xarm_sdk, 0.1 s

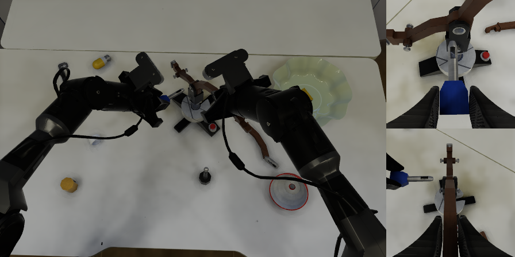R 431 -43 265, 51 40 -76, 62 -79 0, 12. L 448 89 181, 39 -49 -78, -78 -62 0, 25. Camera 106 -16 863, 38 3 -93, 9 -100 0
right.set_servo_cartesian([431.5, -43.3, 264.6, 180.0, -40.4, 38.0])
right.set_gripper_position(99)
left.set_servo_cartesian([448.5, 88.9, 180.6, -179.9, -38.6, -51.4])
left.set_gripper_position(212)

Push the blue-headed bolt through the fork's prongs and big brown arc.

right.set_servo_cartesian([431.5, -43.3, 264.6, 179.8, -40.4, 38.2])
right.set_gripper_position(0)
left.set_servo_cartesian([450.9, 77.9, 174.5, -180.5, -39.4, -52.1])
left.set_gripper_position(0)
